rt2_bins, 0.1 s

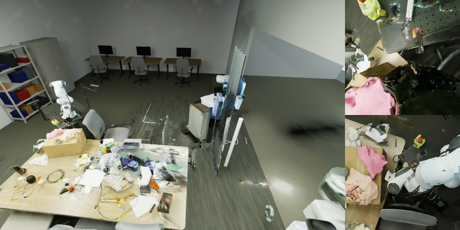R 136 262 277, 16 -26 -95, -96 19 -21, 19. Camera 523 3082 1971, -60 -56 -57, -68 73 0

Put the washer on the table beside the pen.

0 139 124 127 128 129 118 255
